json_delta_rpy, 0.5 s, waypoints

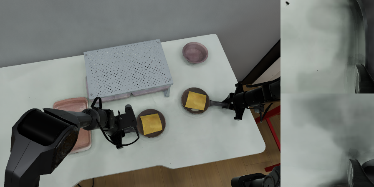R 323 -385 28, 22 29 -93, -93 34 -12, 19. L 288 64 30, 1 -21 -98, -99 -15 2, 19. Camera 63 28 859, 41 -8 -91, -19 -98 0

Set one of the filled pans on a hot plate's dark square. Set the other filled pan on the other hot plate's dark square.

{"right": {"position": {"x": 24.4, "y": -4.6, "z": 29.2}, "rotation": {"roll": -0.3, "pitch": 0.1, "yaw": 1.3}, "grip": 0.00}, "left": {"position": {"x": 2.9, "y": 33.3, "z": 30.3}, "rotation": {"roll": 0.0, "pitch": -0.1, "yaw": -0.2}, "grip": 0.00}}
